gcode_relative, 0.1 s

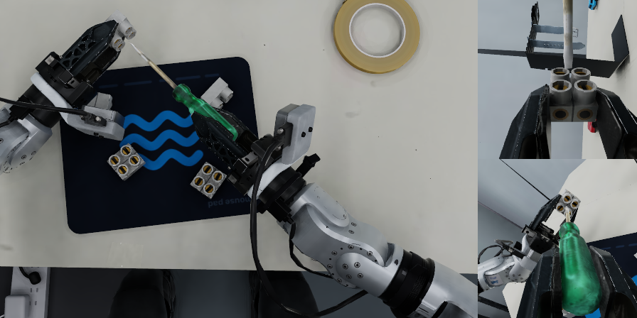R 276 13 114, 71 70 -8, 41 -50 -76, 23. L 379 122 99, 71 -70 8, 2 -9 -100, 32. Camera 143 4 728, 14 -4 -99, -1 -100 4

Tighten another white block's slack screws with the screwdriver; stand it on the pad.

T1 G91 G1 X-0.8 Y0.9 Z-0.7 A-2.0 B-1.9 C0.3 S0.0
T2 G91 G1 X0.2 Y0.4 Z-0.2 A0.0 B0.0 C0.0 S0.0
